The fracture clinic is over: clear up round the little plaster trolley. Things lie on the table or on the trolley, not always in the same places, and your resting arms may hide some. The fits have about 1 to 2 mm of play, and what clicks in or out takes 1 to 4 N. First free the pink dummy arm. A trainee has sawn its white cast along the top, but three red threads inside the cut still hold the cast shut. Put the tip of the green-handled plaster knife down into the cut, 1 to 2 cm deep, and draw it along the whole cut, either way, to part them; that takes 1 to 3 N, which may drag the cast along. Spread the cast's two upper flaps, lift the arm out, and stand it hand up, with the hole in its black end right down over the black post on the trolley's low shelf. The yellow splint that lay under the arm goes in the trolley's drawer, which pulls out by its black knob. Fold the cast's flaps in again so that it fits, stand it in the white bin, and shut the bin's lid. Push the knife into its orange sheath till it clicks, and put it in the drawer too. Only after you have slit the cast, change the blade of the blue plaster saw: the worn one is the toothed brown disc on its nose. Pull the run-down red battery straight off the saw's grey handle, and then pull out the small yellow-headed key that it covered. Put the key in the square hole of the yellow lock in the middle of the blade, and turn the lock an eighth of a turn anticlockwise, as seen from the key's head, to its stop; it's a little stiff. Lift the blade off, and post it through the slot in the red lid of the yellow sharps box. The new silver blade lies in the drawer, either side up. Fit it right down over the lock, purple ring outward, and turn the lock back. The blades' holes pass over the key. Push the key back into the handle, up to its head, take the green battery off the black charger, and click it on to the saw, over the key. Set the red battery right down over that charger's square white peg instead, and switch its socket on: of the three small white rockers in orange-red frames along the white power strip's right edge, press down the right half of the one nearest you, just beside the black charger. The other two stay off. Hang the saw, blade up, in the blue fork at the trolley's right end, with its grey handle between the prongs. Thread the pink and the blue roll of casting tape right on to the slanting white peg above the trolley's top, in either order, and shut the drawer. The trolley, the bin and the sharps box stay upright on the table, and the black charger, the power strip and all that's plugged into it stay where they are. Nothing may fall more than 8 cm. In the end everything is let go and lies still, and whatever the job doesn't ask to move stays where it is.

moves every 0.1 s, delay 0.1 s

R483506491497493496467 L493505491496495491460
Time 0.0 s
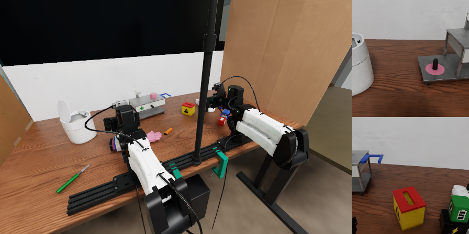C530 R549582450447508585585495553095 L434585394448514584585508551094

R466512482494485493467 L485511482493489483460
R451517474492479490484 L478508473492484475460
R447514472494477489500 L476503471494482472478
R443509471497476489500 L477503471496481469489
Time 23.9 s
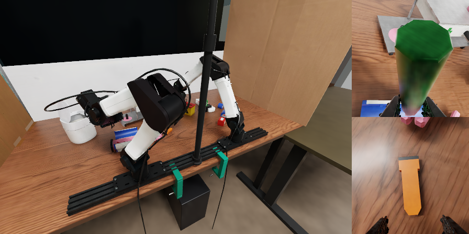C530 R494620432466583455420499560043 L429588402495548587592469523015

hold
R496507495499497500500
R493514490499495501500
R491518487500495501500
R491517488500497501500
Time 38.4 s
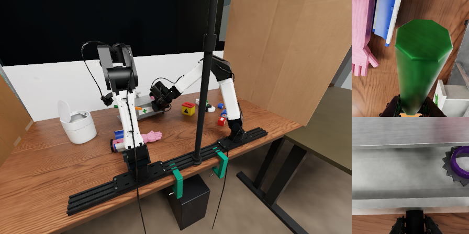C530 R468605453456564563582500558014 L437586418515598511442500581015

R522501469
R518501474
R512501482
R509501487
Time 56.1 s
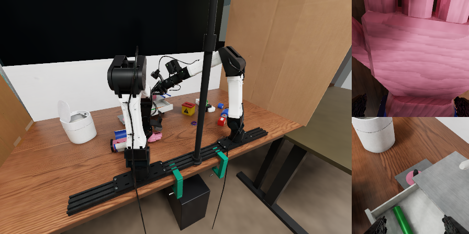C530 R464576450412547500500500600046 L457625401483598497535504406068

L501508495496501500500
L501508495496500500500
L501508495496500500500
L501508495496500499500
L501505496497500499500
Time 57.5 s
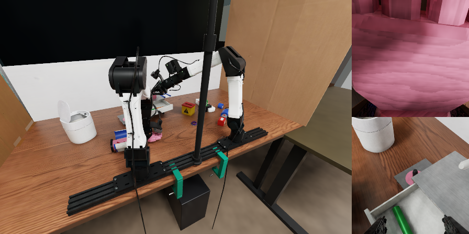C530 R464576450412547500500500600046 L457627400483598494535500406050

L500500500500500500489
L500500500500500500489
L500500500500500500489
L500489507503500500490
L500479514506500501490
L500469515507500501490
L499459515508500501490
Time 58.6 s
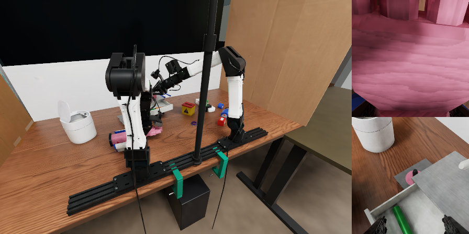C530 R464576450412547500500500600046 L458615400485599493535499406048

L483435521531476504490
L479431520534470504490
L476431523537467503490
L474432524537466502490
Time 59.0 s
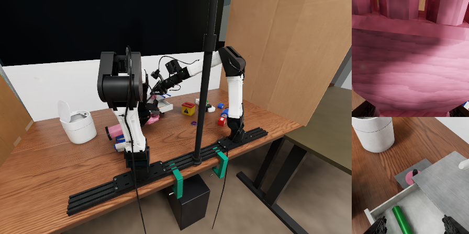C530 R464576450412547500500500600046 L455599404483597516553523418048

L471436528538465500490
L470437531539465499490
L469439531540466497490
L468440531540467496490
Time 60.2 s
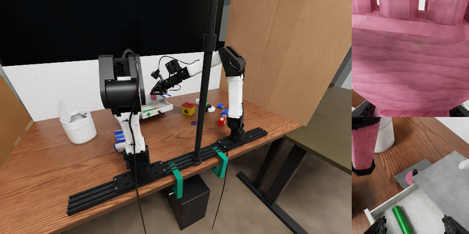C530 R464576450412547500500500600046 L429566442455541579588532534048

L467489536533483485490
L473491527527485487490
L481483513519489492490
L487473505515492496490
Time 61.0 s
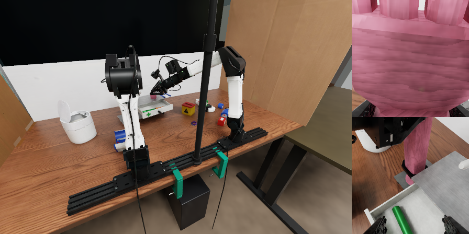C530 R464576450412547500500500600046 L420571456446521582584502555048

L494488498505497500490
L494480499507497501490
L495480499507497501490
L495480499506497501490
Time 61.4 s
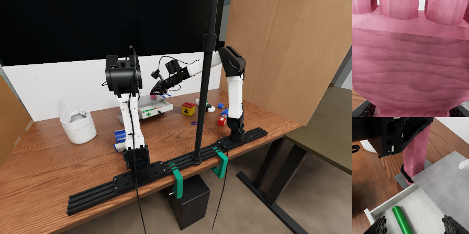C530 R464576450412547500500500600046 L420574456445522581583502555048

L495482498505497501490
L496483499505498501490
L497484500504499501490
L498485500504499501490
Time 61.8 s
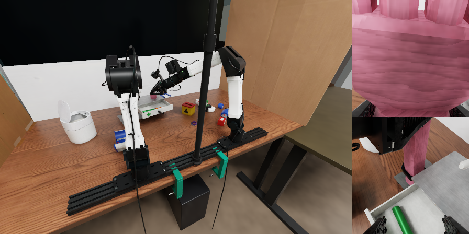C530 R464576450412547500500500600046 L419573455444520580582501557048

L500486501503500501490
L500487501503500501490
L500487501503500501490
L501489501
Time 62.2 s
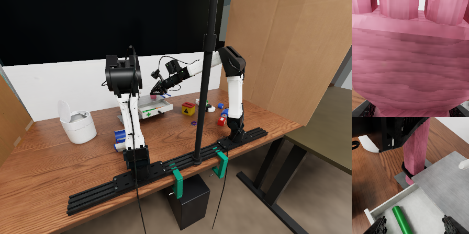C530 R464576450412547500500500600046 L418572455443519580582501558048

L501493501
L501498501
hold
hold
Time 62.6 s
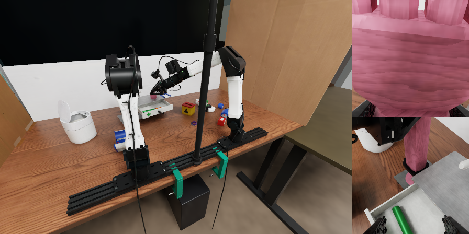C530 R464576450412547500500500600046 L418569455443517580581500558048

hold
L500507500
L499513500
L499515499
L500521499496500499490
L500525498494500499490
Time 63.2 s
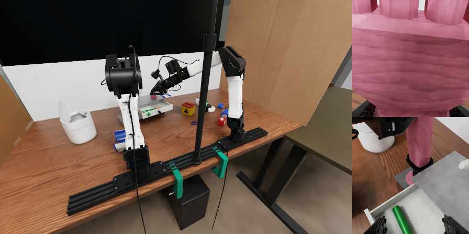C530 R464576450412547500500500600046 L418566456443512581581499558048

L500525498494500498490
L500525498494500498490
L500525498495500498490
L500524498495500499490
L500521499495500499490
L500513499497500499490
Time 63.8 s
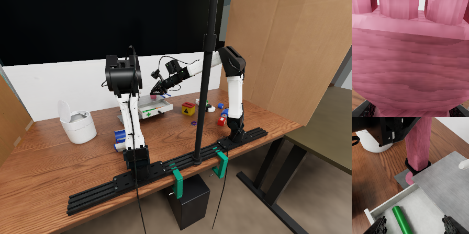C530 R464576450412547500500500600046 L418570456443515581581500558048

L500504500
hold
hold
L499504500
L499507500
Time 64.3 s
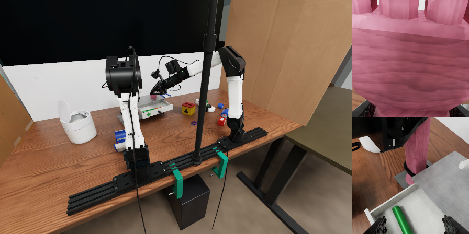C530 R464576450412547500500500600046 L418572455443517580581500558048

L499509500
L499508500
L499506500
L499505500
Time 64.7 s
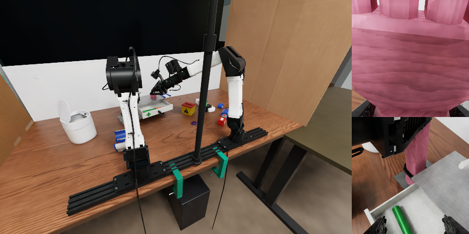C530 R464576450412547500500500600046 L418575455443517580581500558048

L499506500
L500509500
L500510500
L500512501
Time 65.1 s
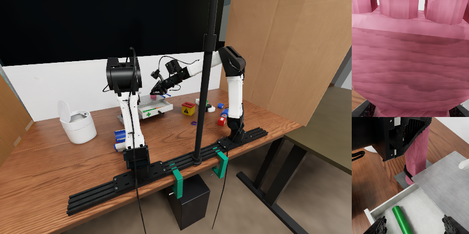C530 R464576450412547500500500600046 L418577455442516580581500558048

L501513501
L501511501
L501510501
L501509501
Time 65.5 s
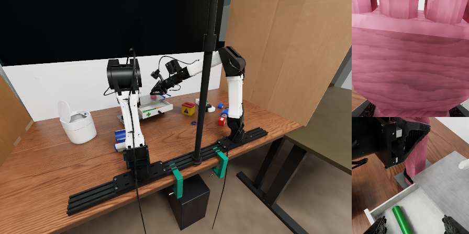C530 R464576450412547500500500600046 L418581455442517580581500559048

L501509501
L502508501499501499490
L502505501
L501502501
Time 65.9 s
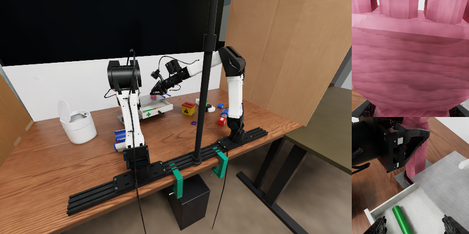C530 R464576450412547500500500600046 L418583455442517580581500559048

L502501501
L502501501
L501501501
L502502501
L502501501
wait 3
L501501500500500500525
L501501500500500500525
L501501500500500500516
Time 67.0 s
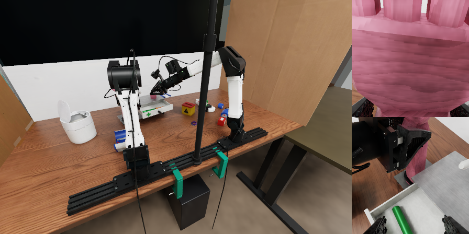C530 R464576450412547500500500600046 L418583455442517580581500559063

L500502500
L500502500
L500502500
R503502512498508495523 L513500484499501500500
R505505525497517491522 L525498468498501500500
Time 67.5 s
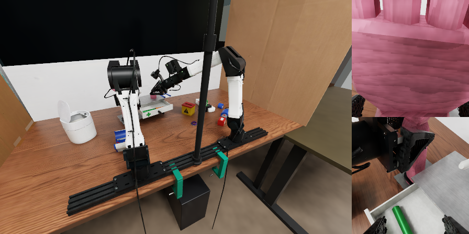C530 R464576450412548500501501600052 L418583455442517580581500559072

R507506542496527486511 L528499457487503505500
R510508552495534483500 L524497457479505510500
R512509559495539482500 L512502461471507516500
R514509563496541482500 L506507466467510519500
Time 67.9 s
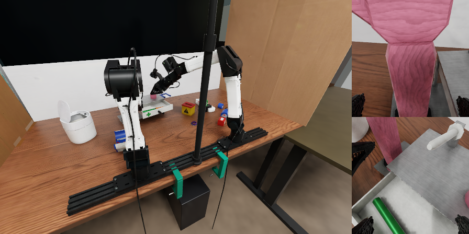C530 R465578460424563515524504597068 L426586442446530578584512554072

R513507556497537485500 L505511469464514519461
R513505548499531488500 L506511472463517519461
R505510537501521493500 L505505475465521517481
R496516530502513497500 L504499479467523516500
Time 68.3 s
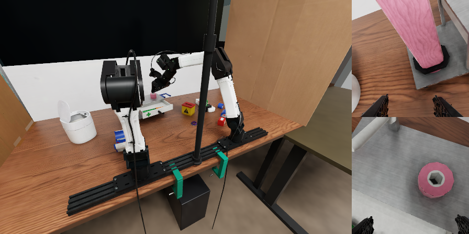C530 R467581473444576533553502585068 L430595429450557565586542529033

R498516519501508499500 L504497480469526514500
R500510513501506500500 L505499479469528512500
R503501509501504500500 L505502478470530508500
R503499507501504500500 L506503478471532506500
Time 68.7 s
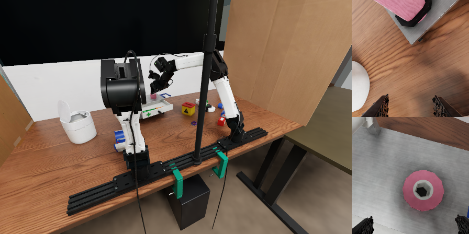C530 R465585477448577537558500581068 L432600418458577548584553488033

R503499507501503500500 L507504479472534502500
R503499507501503500500 L508507478472535500500
R503499506 L508511477473537496500
R502500505 L509514475473538493500
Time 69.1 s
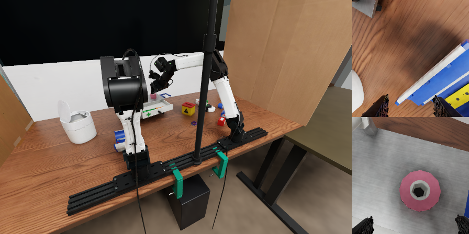C530 R466585478449577538559500581068 L435604407471591529574540447033

R501500503 L509515474475539489500
L510515474477540486500
L509512479483535486500
L508509486488531488500
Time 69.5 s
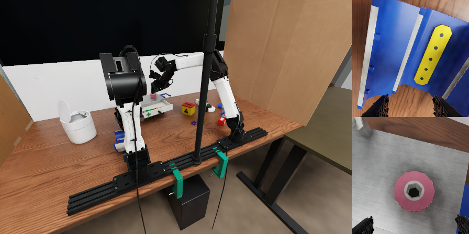C530 R466585479449577539560499580068 L437610396490599505554510416033

L505503494494521492500
L503500500498513495500
L501508503501507497500
L501520503501504497500
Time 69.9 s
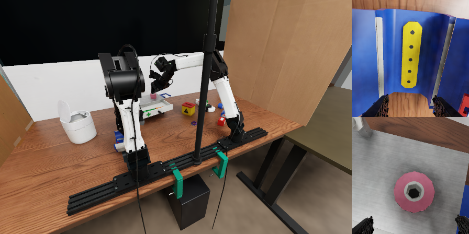C530 R466585479449577539560499580068 L439613393497600499537500407033

L502519500500503497500
L506514492497502495500
L505506494498502496500
L504504496499501497500
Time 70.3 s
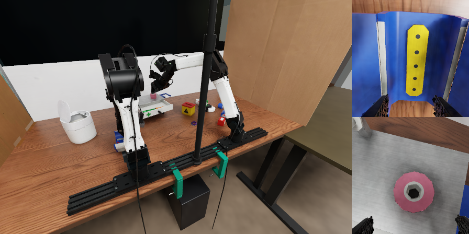C530 R466585479449577539560499580068 L438616394497600500535501406033

L504504496498501497500
L504504496498501497500
L503504496499501497500
L502503496
L502502497
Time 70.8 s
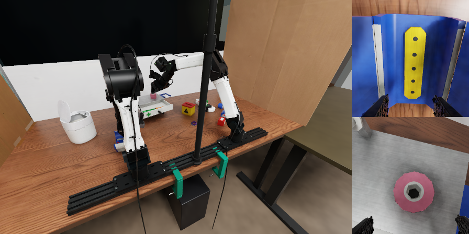C530 R466585479449577539560499580068 L439617394499600499535499406033

hold
hold
hold
R492512506 L500506500499499500500
R485523512 L499512500
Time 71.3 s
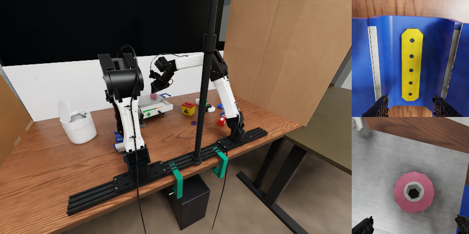C530 R466585480449576539560499580068 L439618393500600499534499406033

R483530513 L499517500
R486531511 L499517500
R491516507 L499516499500498501500
R495502504 L499515500
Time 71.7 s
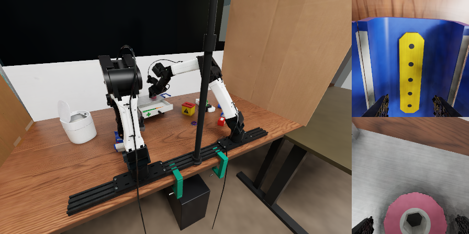C530 R461595484450577539560499580068 L439623393501600498534498406033

R498495501 L500514499
R499495501 L499514500
R500498500 L499512500
L499510500
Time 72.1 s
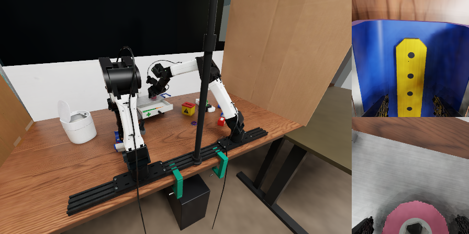C530 R460596484449577539560499580068 L439628393500600499534499406033

L499506500
L499503501
hold
hold
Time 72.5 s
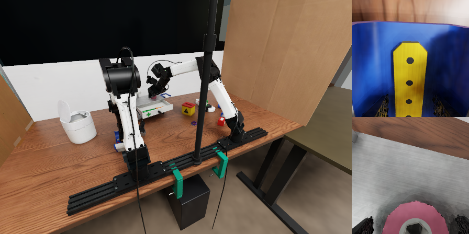C530 R460595484449577539560499580068 L439629393501600498534498406033

hold
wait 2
R500499500500499500467 L499501500500499501482
R500499500500499500467 L499501500500499501482
R501499500500500500484 L500501498499500500492
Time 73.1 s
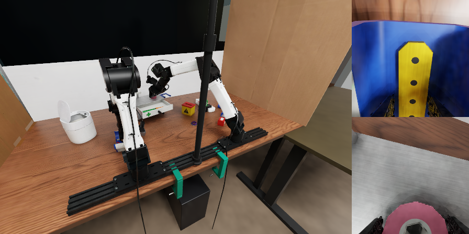C530 R460595484449577539560499580047 L439630393500600499535499406023

R501500499500500500492 L500501498499500500495
R500500499500500500492 L500501498499500500495
R500500499500499500492 L500501498499500500495
R499482495501496499490 L500485498499500500505
R497464492503493499490 L500470498
R491463487512482500490 L497451505
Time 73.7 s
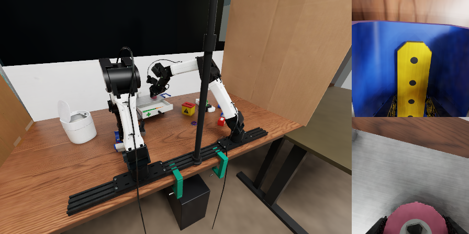C530 R461594484451578538560499580043 L440629391502600496535495407021

R487469482520472500490 L490435517506500504500
R489479472524465497490 L485432530508501505500
R491484467526461494490 L483434537508501505500
R489484463529459494490 L484447535507501504500
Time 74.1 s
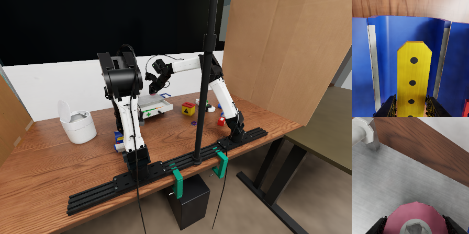C530 R458587483442571540541483590043 L439612394503600494535493407021

R488484462530459495490 L487459529505500503500
R490485462532460495490 L493477516
R490485463533461495490 L496486510
R491485463534462495490 L498490506
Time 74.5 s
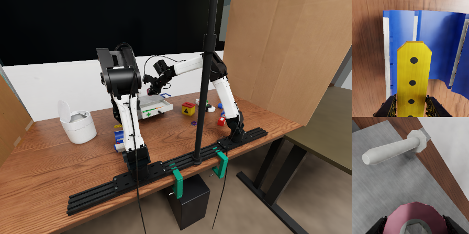C530 R455585476431563536505455589043 L435602401501600498536497407021

R490485462535463496490 L499490505
R491486462536464497490 L498490505
R491486462537464497490 L498490505
R492487462538466497490 L499492505
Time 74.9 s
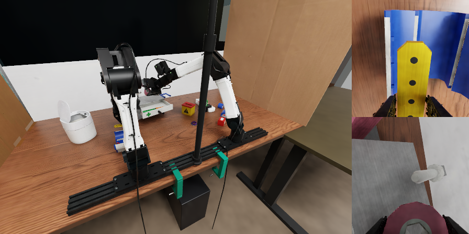C530 R452582469421553531477428565043 L435601402501600498536498407022

R492487462539467498490 L500494502
R493488465533471499490 L500496501
R495489469528476499490 L499497500
R498490476518483500490 L499498500
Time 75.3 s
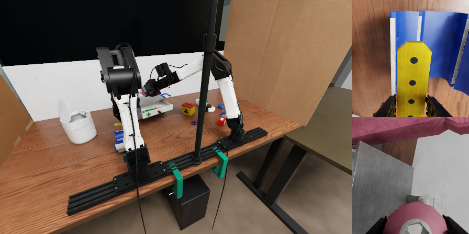C530 R450581462414545524462412527043 L435600402500600499536498407022

R499491480511489500490 L499498500
R493496495506493501490 L499498500
R486500509503495502490 L499498500
R486499509502496502490
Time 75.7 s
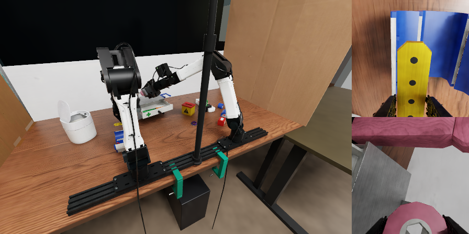C530 R449580461412543521459410513043 L435600403500600499536499407022

R491503505
R497504500
R497501498
R497501498
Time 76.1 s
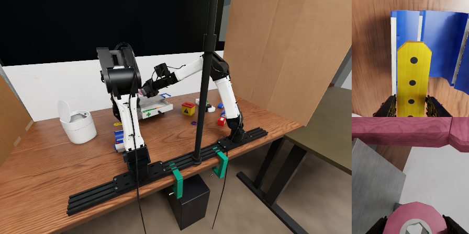C530 R446580463412542520460409511043 L435600403500600499536499407022

R497501498
R497501499
R498501499
hold
